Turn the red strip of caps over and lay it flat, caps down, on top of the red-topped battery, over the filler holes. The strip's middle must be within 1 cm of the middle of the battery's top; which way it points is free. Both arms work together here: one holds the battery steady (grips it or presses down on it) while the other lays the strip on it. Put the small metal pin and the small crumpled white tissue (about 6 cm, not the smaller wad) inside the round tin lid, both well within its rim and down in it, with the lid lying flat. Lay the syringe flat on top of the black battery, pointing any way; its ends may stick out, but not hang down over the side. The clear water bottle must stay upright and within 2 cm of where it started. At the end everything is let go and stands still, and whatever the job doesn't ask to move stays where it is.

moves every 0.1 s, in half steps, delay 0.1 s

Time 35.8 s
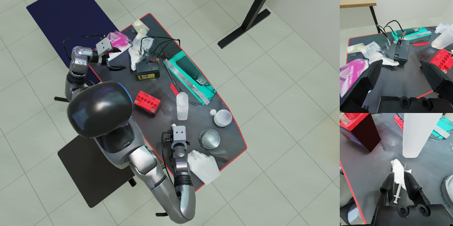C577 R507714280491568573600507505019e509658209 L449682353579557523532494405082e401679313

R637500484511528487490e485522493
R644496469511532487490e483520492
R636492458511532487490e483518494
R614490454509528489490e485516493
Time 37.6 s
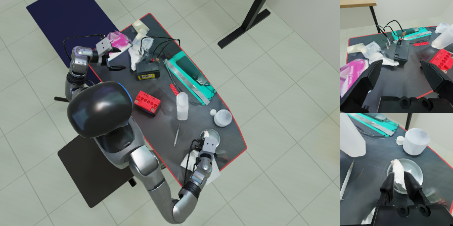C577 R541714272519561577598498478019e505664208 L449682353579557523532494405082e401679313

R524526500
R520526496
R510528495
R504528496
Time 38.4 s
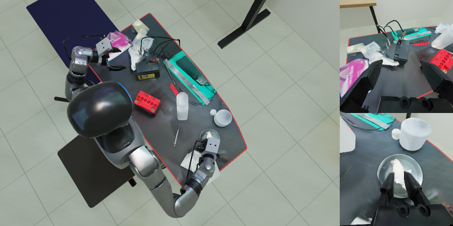C577 R545720271519561577597498478019e506669211 L449682353579557523532494405082e401679313

R500502502502498500514
R500500502500498500511
hold
hold
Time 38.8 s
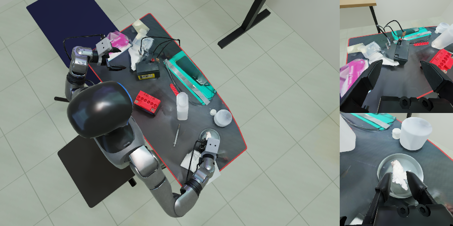C577 R545720271519561577598498478032e506669211 L449682353579557523532494405082e401679313

hold
hold
R498460500
R496420500
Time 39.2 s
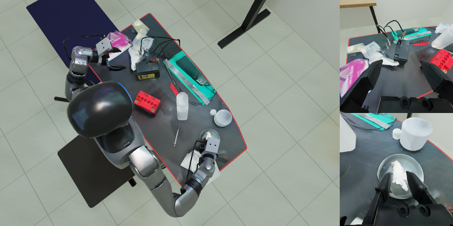C577 R544720271518561577598498479032e506668210 L449682353579557523532494405082e401679313

R495428509
R497460514508502501500
R501486510506502501500
R502494504
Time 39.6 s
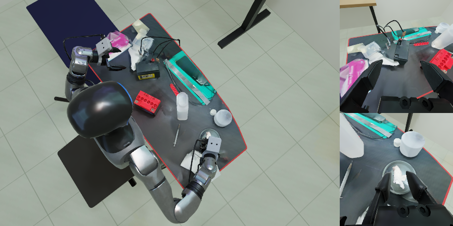C577 R544711271518562576598497480032e507662208 L449682353579557523532494405082e401679313

R500496504
R500496502
hold
hold
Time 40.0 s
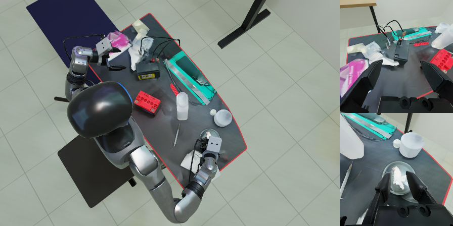C577 R544710271518561577598497479032e507662208 L449682353579557523532494405082e401679313

hold
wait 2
R482508500498494498500e496500496
R434526499496478496500e485494487
R369538497498456496500e476486478
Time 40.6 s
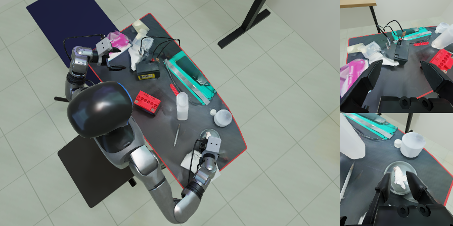C577 R542711271516562577598498481032e506661208 L449682353579557523532494405082e401679313

R317534501502442500500e471478475
R308510506513442505500e474474479
R350492509515456507500e482482486
R418490506511476505500e491490495
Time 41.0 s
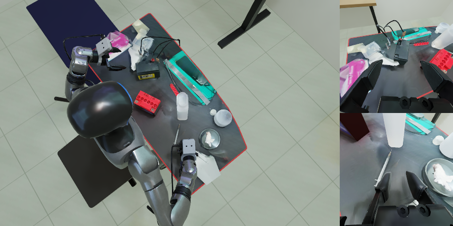C577 R514716270493560580600500509032e501658204 L449682353579557523532494405082e401679313

R466496503504490502500
R486502499
R488504497
R489504495
